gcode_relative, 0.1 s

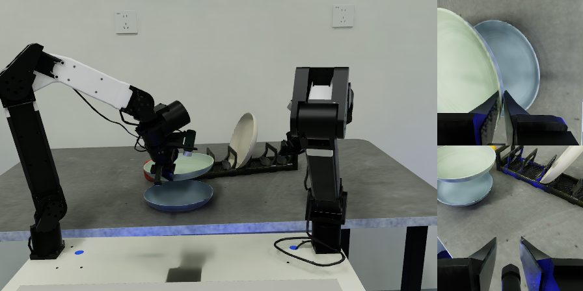R 219 -246 158, 52 58 -62, 74 -67 -1, 25. L 211 56 99, 51 -14 -85, -85 10 -52, 5. Camera -827 -90 467, 96 2 -27, 1 -100 -3

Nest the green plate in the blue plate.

T1 G91 G1 X0.0 Y0.0 Z0.0 A0.0 B0.0 C0.0 S26.2
T2 G91 G1 X-1.3 Y1.4 Z-3.9 A0.5 B0.0 C-0.5 S0.0
